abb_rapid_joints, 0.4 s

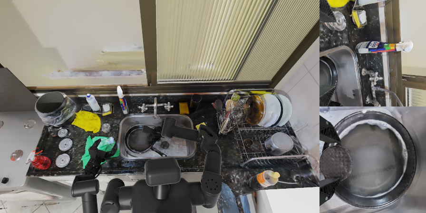R joints -74 -22 83 -96 -58 67 11, 458 60 99, 14 36 -92, 97 -22 7, 68. L joints 33 18 52 -157 44 55 -24, 370 331 316, 91 -27 -30, -28 -96 1, 108. Camera -93 9 1408, 55 -2 -84, -4 -100 0
T_ROB_R: MoveAbsJ [-73.9,-22.4,83.0,-96.0,-58.2,66.7,10.5], vmax, fine, tool0;
T_ROB_R: g_MoveTo 68.4;
T_ROB_L: MoveAbsJ [33.1,18.4,51.6,-156.9,44.2,55.4,-24.3], vmax, fine, tool0;
T_ROB_L: g_MoveTo 108.0;

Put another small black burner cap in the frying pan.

T_ROB_R: MoveAbsJ [-67.9,-16.9,79.6,-90.2,-58.3,60.8,5.8], vmax, fine, tool0;
T_ROB_R: g_MoveTo 48.3;
